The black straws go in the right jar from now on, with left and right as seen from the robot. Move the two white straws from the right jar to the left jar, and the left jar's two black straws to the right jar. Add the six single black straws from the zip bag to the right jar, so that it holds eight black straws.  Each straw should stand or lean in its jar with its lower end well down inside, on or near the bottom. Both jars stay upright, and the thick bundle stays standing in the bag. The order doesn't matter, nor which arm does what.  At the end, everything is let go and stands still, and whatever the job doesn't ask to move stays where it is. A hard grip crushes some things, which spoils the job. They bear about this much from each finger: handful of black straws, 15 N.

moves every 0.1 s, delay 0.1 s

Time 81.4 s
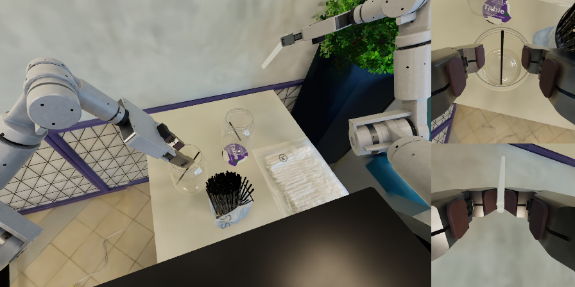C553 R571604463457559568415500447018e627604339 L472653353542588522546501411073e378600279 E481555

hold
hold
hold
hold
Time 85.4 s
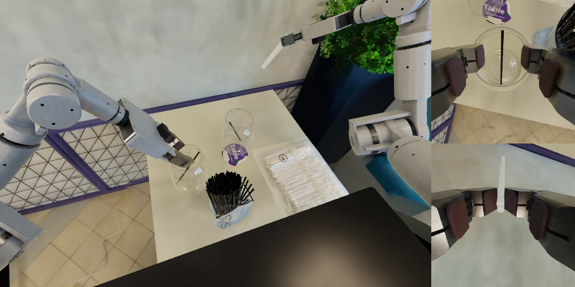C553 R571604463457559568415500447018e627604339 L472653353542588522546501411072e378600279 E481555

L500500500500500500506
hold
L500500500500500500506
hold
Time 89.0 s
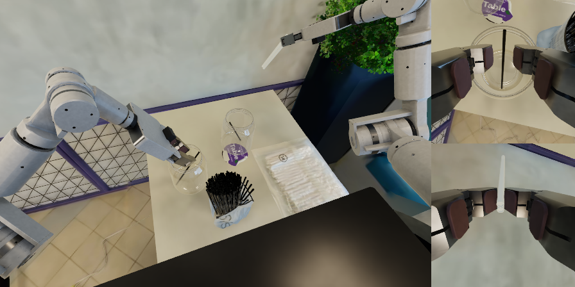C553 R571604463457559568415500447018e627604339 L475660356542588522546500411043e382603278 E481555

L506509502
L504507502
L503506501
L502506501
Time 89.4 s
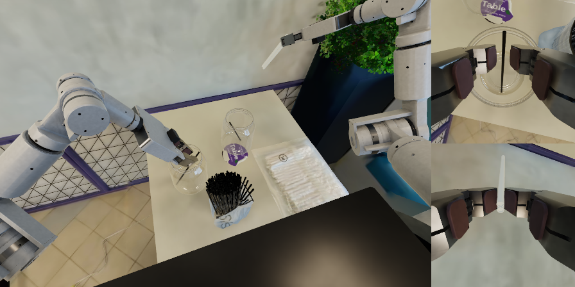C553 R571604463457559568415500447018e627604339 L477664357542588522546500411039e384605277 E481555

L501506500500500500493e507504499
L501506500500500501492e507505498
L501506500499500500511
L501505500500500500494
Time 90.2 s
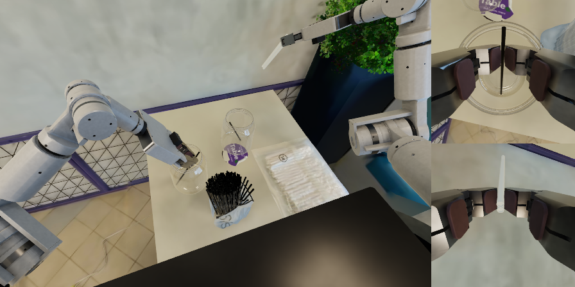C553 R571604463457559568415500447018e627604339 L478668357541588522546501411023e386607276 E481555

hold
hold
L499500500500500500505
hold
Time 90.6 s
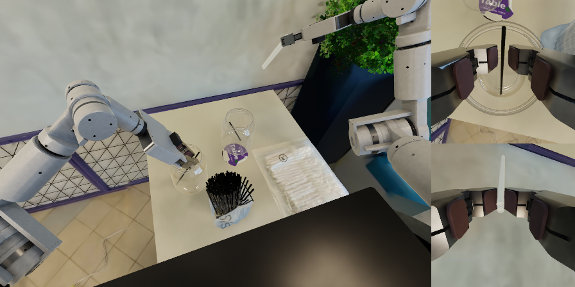C553 R571604463457559568415500447018e627604339 L478668357541588522546500411026e386607276 E481555

hold
L500499500500500500505
hold
hold
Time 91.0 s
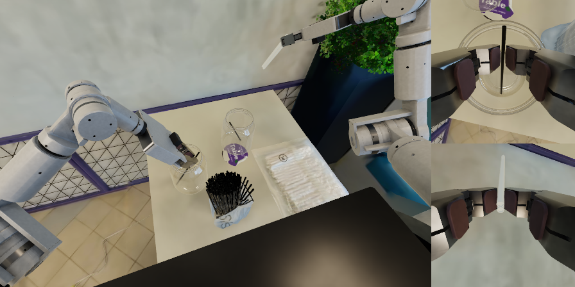C553 R571604463457559568415500447018e627604339 L477668357541588522546500411023e386607276 E481555

hold
hold
hold
hold
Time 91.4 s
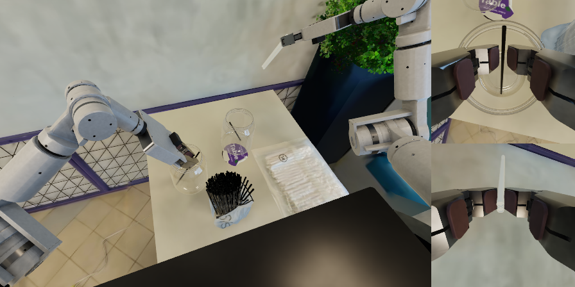C553 R571604463457559568415500447018e627604339 L477668357541588522546500411025e386607276 E481555

hold
hold
hold
hold
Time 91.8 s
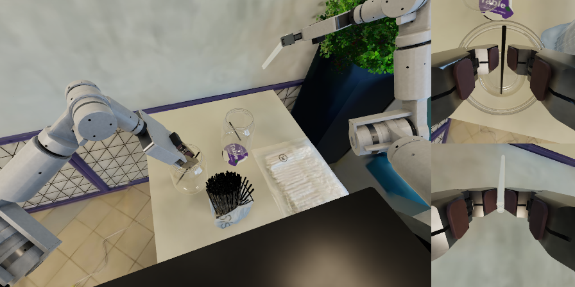C553 R571604463457559568415500447018e627604339 L477668357541588522546500411023e386607276 E481555

L500500500500500500505
hold
hold
L500500500500500500505
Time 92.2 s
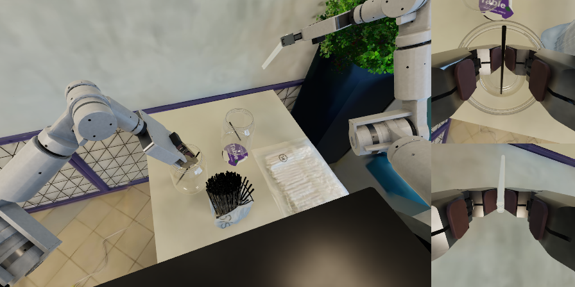C553 R571604463457559568415500447018e627604339 L477668357541588522546500411024e386607276 E481555

hold
hold
hold
hold
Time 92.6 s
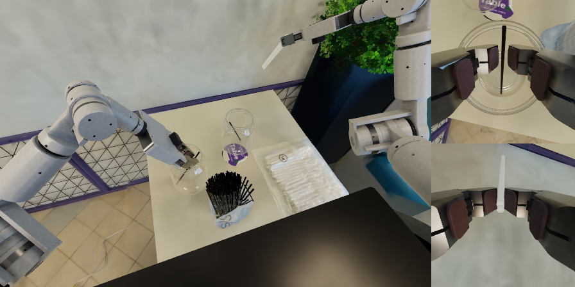C553 R571604463457559568415500447018e627604339 L477668357541588522546500411024e386607276 E481555

hold
hold
hold
hold
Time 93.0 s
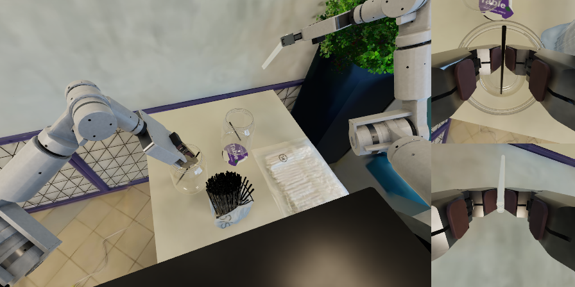C553 R571604463457559568415500447018e627604339 L477668357541588522546500411023e386607276 E481555

hold
hold
L500499500500500500505
hold
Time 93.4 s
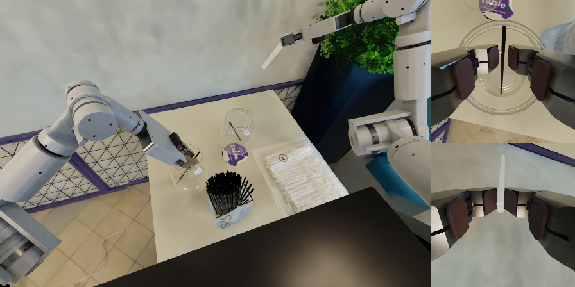C553 R571604463457559568415500447018e627604339 L477668357541588522546500411025e386607276 E481555

hold
L501500500500500500505
L500499501
L500499501
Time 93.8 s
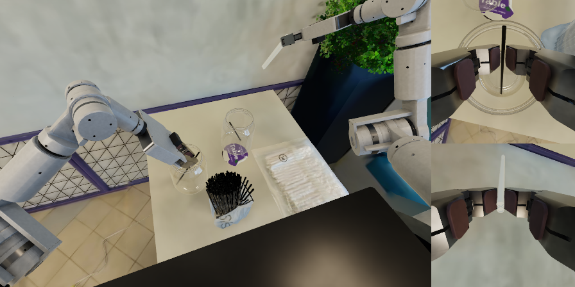C553 R571604463457559568415500447018e627604339 L477668357541588522546500411023e386607276 E481555

hold
hold
hold
hold
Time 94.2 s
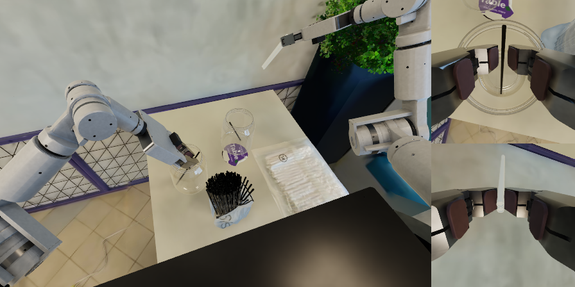C553 R571604463457559568415500447018e627604339 L477668357541588522546500411025e386607276 E481555

hold
L500500500500500500505
hold
hold
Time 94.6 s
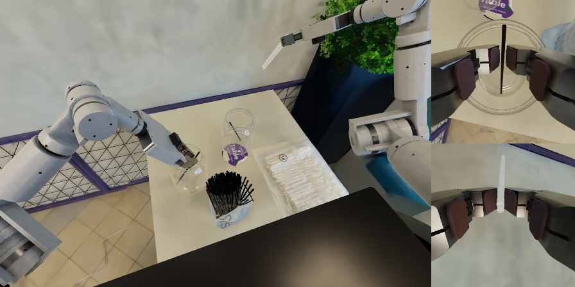C553 R571604463457559568415500447018e627604339 L477668357541588522546500411022e386607276 E481555

hold
hold
hold
hold
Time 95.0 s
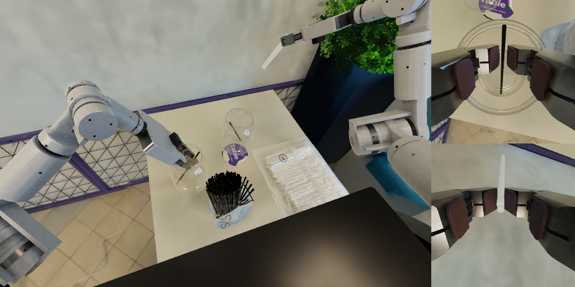C553 R571604463457559568415500447018e627604339 L477668357541588522546500411025e386607276 E481555

hold
hold
hold
hold
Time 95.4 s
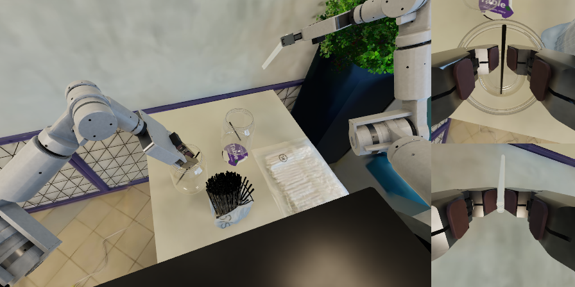C553 R571604463457559568415500447018e627604339 L477668357541588522546500411022e386607276 E481555

L500500500500500500505
L500502501
L501504501
L501502501
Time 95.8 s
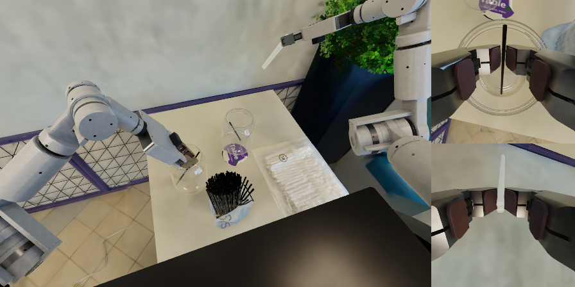C553 R571604463457559568415500447018e627604339 L477669357541588522546500411024e386607276 E481555

hold
L500500500500500500493
L500501500500500500494
hold
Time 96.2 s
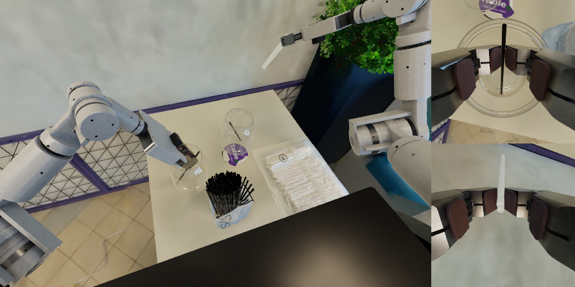C553 R571604463457559568415500447018e627604339 L478669357541588522546500411017e386608276 E481555

L500500500500500500506
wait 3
L500498499
L500496499
L500491500
L500487500500501499500
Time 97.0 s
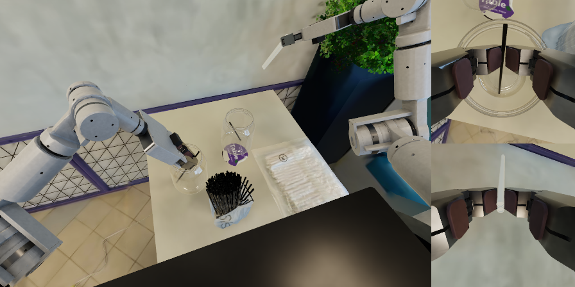C553 R571604463457559568415500447018e627604339 L478669357541588522546501411015e386608276 E481555

L500477501501503497500
L499470501502504496500
L496462502503507492500
L495457501504510489500
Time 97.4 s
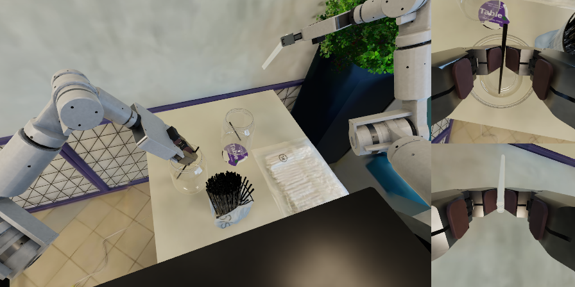C553 R571604463457559568415500447018e627604339 L478658357547586520540499409015e384605277 E481555

L492460503505509488500
L492466503504508489500
L492478502502506492500
L495485502502504495500
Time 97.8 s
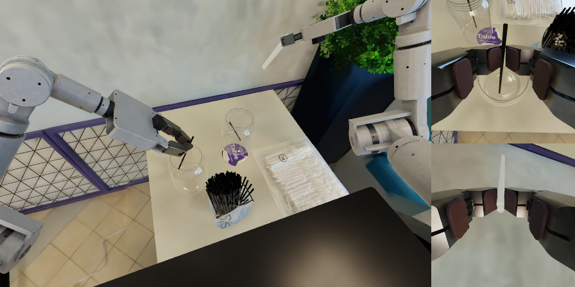C553 R571604463457559568415500447018e627604339 L476643357563576518527500404015e376603276 E481555

L498493501501501498500
L499498500
hold
hold
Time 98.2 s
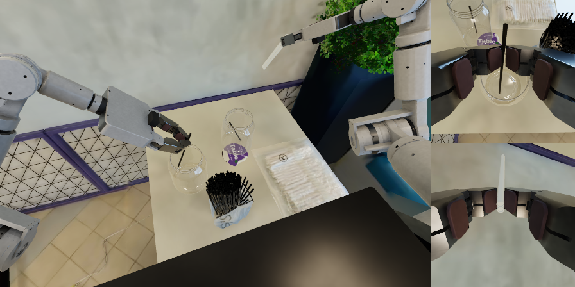C553 R571604463457559568415500447018e627604339 L475641357565574517525500403015e374603275 E481555

hold
L501494500500501498500
L501488499501502497500
L501476497501503495500
L501466496501504493500
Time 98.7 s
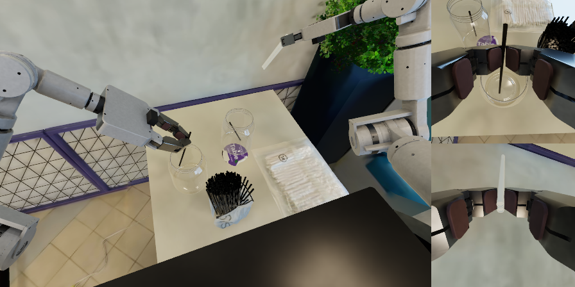C553 R571604463457559568415500447018e627604339 L475637356568571516523500403015e374602275 E481555

L504456499502503490500
L507451501503503489500
L515458510503500490500
L522467519502497492500
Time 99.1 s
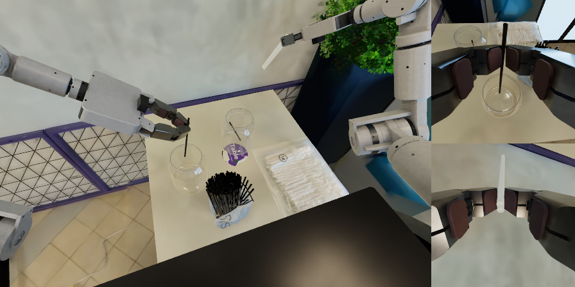C553 R571604463457559568415500447018e627604339 L478619357578560515519500402015e373600276 E481555

L533480529502493495500
L539489537501489497500
L543495539501488498500
L544498540501488498500
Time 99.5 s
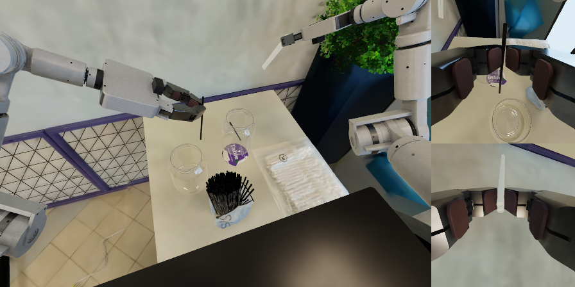C553 R571604463457559568415500447018e627604339 L491612371579554527532501405015e381599279 E481555

L545499541501487498500e523496508
L546499542501487498500e522491509
L544501541501488499500
L544499541501488499500
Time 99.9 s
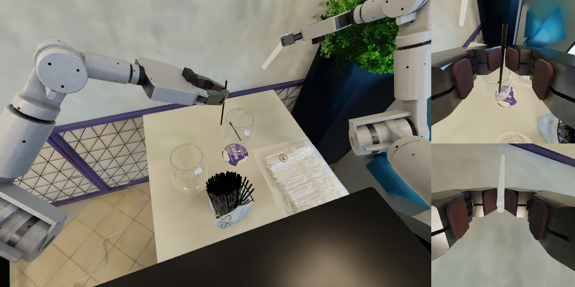C553 R571604463457559568415500447018e627604339 L507611387575552541548500412015e391599282 E481555

L538499533501490499500e524484510
L532499525500492499500e515481510
L518501518501495501500
L512499510501497500500
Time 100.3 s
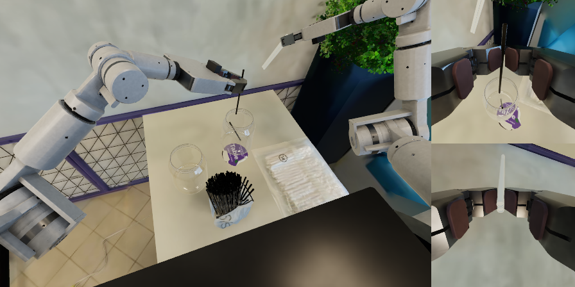C553 R571604463457559568415500447018e627604339 L523611403568550554562500422015e402593286 E481555

L506498504e499493503
L502500500e495493503
hold
hold
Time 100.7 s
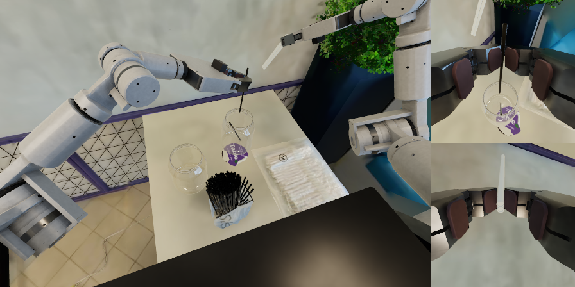C553 R571604463457559568415500447018e627604339 L526611404567550555563500423015e404591287 E481555

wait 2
L500506501
L501512501500500501500
L501525502500500502500
L502535502500500502500e500508497
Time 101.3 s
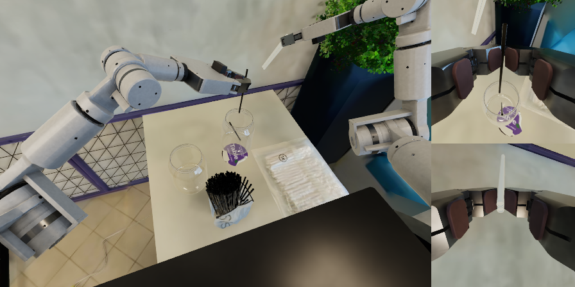C553 R571604463457559568415500447018e627604339 L525614405566550556564501423015e404593286 E481555

L502549502499500503500e503513494
L502557503499499504500
L503556502499499503500
L504551501500500503500
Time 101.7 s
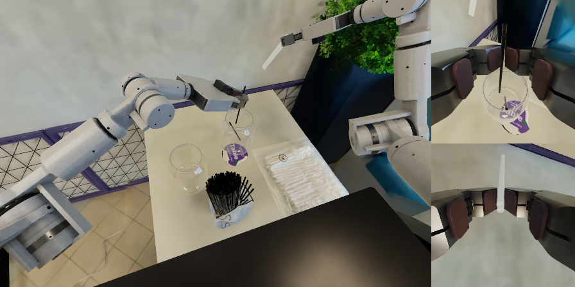C553 R571604463457559568415500447018e627604339 L526634407564553556564504424015e406598284 E481555

L502544501
L503540500500500502500
L502532500e514510493
L502525500499500502500e513508494
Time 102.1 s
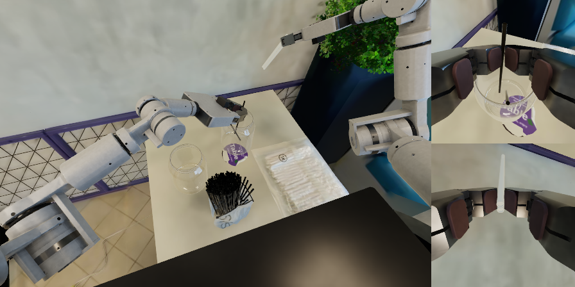C553 R571604463457559568415500447018e627604339 L527652408562555556564506424015e409603281 E481555

L502516500
L502510500
L501504500
hold
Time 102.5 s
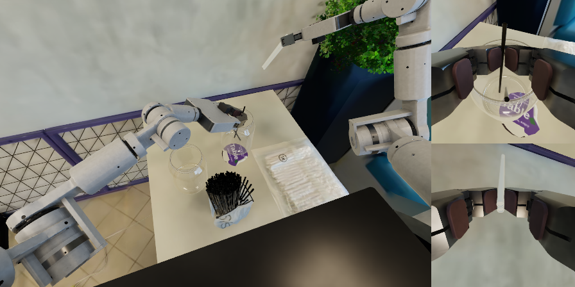C553 R571604463457559568415500447018e627604339 L528658408561556556564506424015e413605280 E481555

hold
hold
R494500500 L499498499500500500525
R488500499 L499497499500500500525
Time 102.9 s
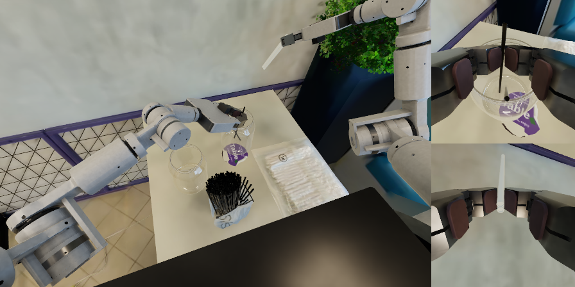C553 R571604463457559568415500447018e626604339 L528658408561556556564506424024e412605280 E481555

R473499497 L496488496500500500510
R462499496500499500500 L492481493
R445499494500497500500 L486470488501500500506
R435498493 L480463483
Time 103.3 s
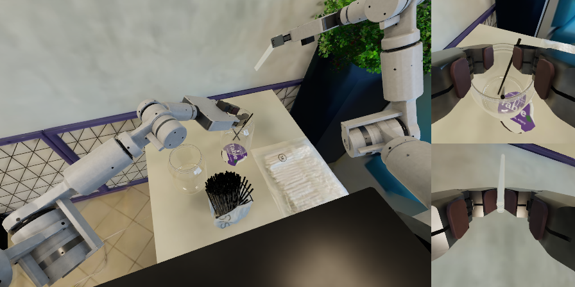C553 R559605462457560568416500446018e620605340 L526652405561556556564506424042e409606279 E481555

R429498492500497500500 L472462481
R427498492500497500500 L466464482500499500510
R432498487500496500500 L456472486500498500507e471508492
R436498481500494500500 L450478489500497500508e470510489
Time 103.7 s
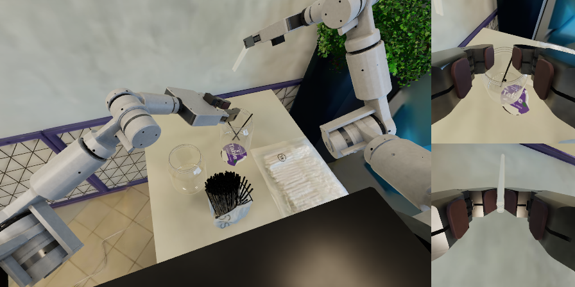C553 R530604458454560566418499443018e606604344 L513638397560556556565506424046e397608277 E481555

R450499471500490500500 L443489493499496499508
R459499462500487499500 L441495497499495499510
R473499452500485499500 L435501500499495500509
R482500444500482499500 L436500500499495500515
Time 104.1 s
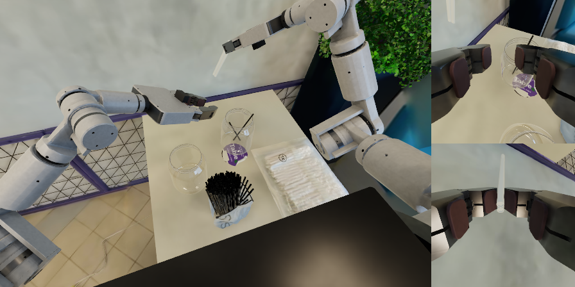C553 R512603448447560560425500434018e600604344 L493633395558557559569505428051e385611273 E481555

R488501441500481499500 L434500500499494500510e468506482
R490500439499481499500 L435499500499495500509e469505481
R490500439499481499500 L436500500499495500510
R490499440500481499500 L436499500499495499507
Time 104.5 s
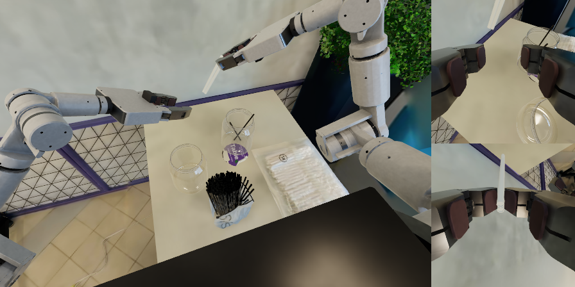C553 R504604419432561540450500413018e604607342 L463633394553557562574504433072e369613265 E481555

R489500439500480499500 L436500499499495499510
R489500439499480499500 L434500500499494500508
R489500440499481499500 L435500500499494500511
R488500440500481499500 L437500500499495500507
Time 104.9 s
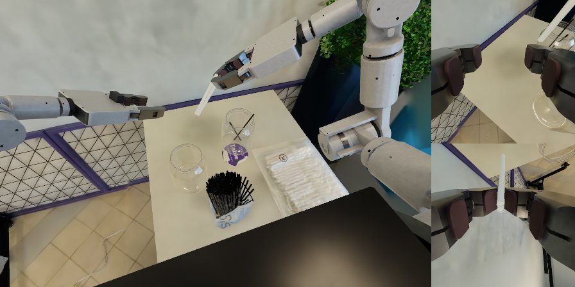C553 R499605393424563517478500403018e605607342 L436633394549558565579502439086e357612257 E481555

R488500440500481499500 L438500500499495500510
R489500442499481499500 L439499500500495500506
R491499452499484500500 L449500500500496500506
R492499461500488500500 L459500499499497500500
